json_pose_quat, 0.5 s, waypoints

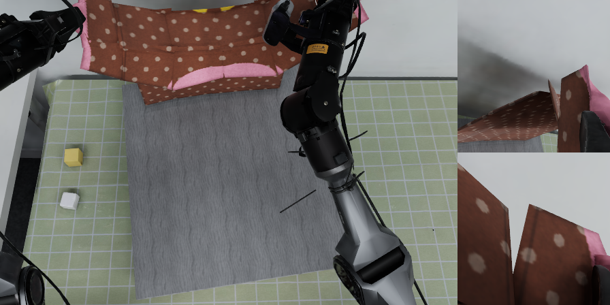R 587 -130 498, 97 -23 5, -9 -15 98, 12. L 484 259 517, 82 -47 -34, -11 -70 71, 12. Camera 91 23 1005, 38 1 -93, 3 -100 0
{"right": {"position": [0.587, -0.130, 0.498], "rotation": [0.530, 0.575, 0.378, 0.496], "gripper": 0.012}, "left": {"position": [0.484, 0.259, 0.517], "rotation": [0.365, 0.807, 0.134, 0.445], "gripper": 0.012}}

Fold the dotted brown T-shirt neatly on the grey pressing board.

{"right": {"position": [0.588, -0.128, 0.508], "rotation": [0.531, 0.559, 0.385, 0.507], "gripper": 0.000}, "left": {"position": [0.487, 0.263, 0.521], "rotation": [0.363, 0.804, 0.142, 0.449], "gripper": 0.000}}
